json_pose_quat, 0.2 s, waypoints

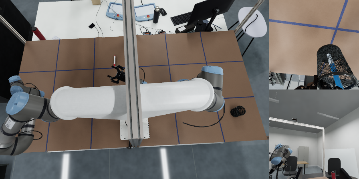R 379 170 383, 37 89 28, 92 -38 0, 87. L 149 869 189, -58 -4 -81, 8 -100 0, 9. Camera -250 -5 1615, 35 -1 -94, -6 -100 -1
{"right": {"position": [0.379, 0.170, 0.383], "rotation": [0.446, -0.500, -0.333, -0.663], "gripper": 0.087}, "left": {"position": [0.149, 0.869, 0.189], "rotation": [0.010, 0.951, 0.038, -0.308], "gripper": 0.009}}

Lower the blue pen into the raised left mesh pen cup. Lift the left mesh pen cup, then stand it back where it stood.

{"right": {"position": [0.380, 0.170, 0.382], "rotation": [0.445, -0.499, -0.334, -0.664]}, "left": {"position": [0.102, 0.949, 0.153], "rotation": [0.003, 0.950, 0.015, -0.312], "gripper": 0.000}}
